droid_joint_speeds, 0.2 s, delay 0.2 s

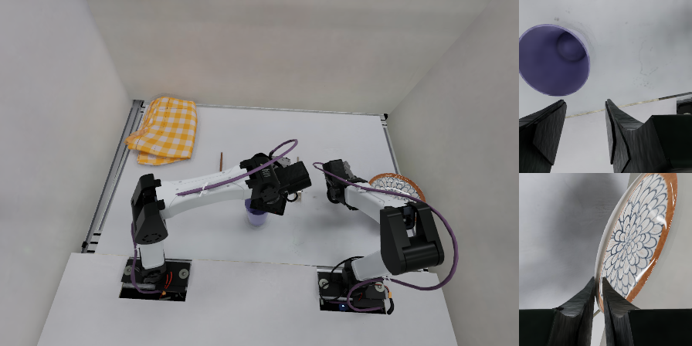R joints 15 84 40 -27 51 -15, 263 -376 79, 40 -69 -60, 17 -59 79, 6. L joints -68 105 100 -71 -21 -54, 175 -31 173, 40 -8 -91, -20 -98 -1, 43. Camera -174 -11 914, 53 1 -85, 6 -100 2

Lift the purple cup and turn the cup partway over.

[-0.01, 0.01, -0.01, 0.00, -0.03, -0.02, 1.00, -0.01, 0.00, 0.00, 0.00, 0.00, 0.00, 0.54]
